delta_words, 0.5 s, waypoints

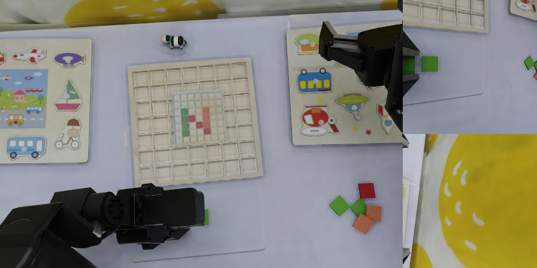R 221 621 311, -14 59 80, 98 -1 18, 107. L -37 793 49, 50 86 2, 4 0 -100, 24. Camera 837, 0 97 23, 100 0 0

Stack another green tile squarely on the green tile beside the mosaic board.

L right 35 down 14 away 3 ccw 1 close 7
